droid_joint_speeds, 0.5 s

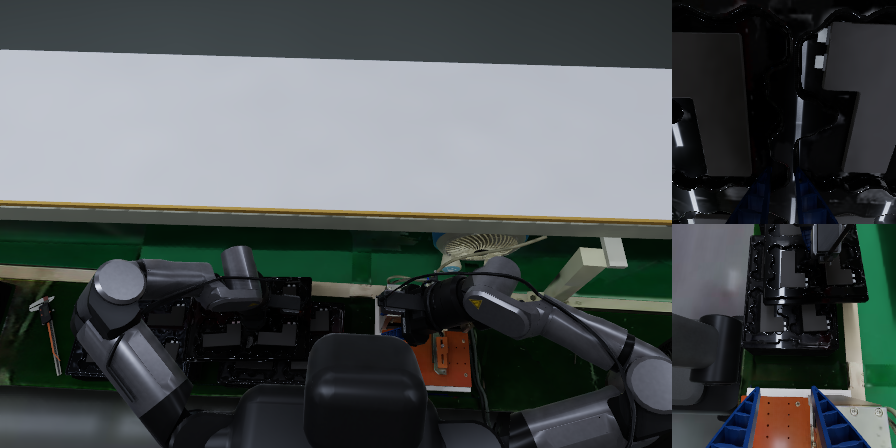R joints -95 -96 81 -133 52 -51 46, 251 -100 345, -6 58 -81, 100 4 -4, 39. L joints -102 69 -114 -121 -92 -51 -74, 301 211 163, 1 -1 -100, -100 -5 0, 17. Camera 8 10 1363, 42 1 -91, 5 -100 1

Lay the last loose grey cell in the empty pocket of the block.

[0.00, 0.00, 0.00, 0.00, 0.00, 0.00, 0.00, 0.61, -0.16, -0.49, -0.08, -0.14, -0.19, 0.11, -0.70, 1.00]
